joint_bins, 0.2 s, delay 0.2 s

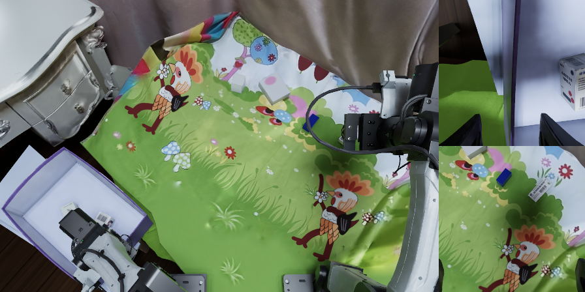R joints -14 76 98 -84 -7 -10, 269 -239 329, 49 0 -87, -2 -100 -1, 98. L joints 52 63 21 -40 0 -91, 97 320 10, 9 12 -99, 59 79 15, 45. Camera -33 51 928, 42 0 -91, -1 -100 -1

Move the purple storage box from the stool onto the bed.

128 128 128 128 128 128 255 128 142 124 146 128 128 93
